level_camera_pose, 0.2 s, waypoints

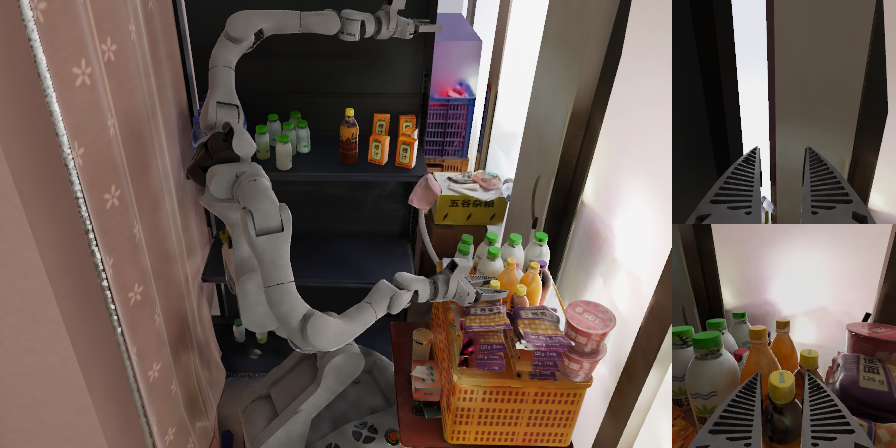R 488 1161 1362, 91 26 33, 34 0 -94, 54. L 326 575 2033, 84 16 52, 53 0 -85, 58. Camera 1661, 0 56 83, 100 0 0
R622790591591526533534500406054 L581644758584516552553500415058

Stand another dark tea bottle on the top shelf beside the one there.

R623790591591526533535500406056 L581644758584516552553500415059
